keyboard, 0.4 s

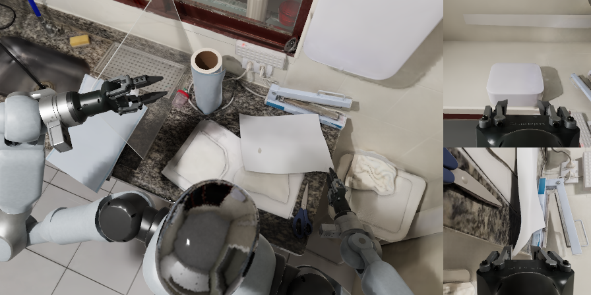R 382 1043 345, -3 36 93, -1 -93 36, 33. L -133 572 389, 96 -1 28, 1 100 0, 54. Camera 1076, 0 92 39, 100 0 0

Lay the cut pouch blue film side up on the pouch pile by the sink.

R> f2 w18 x1 L> x1
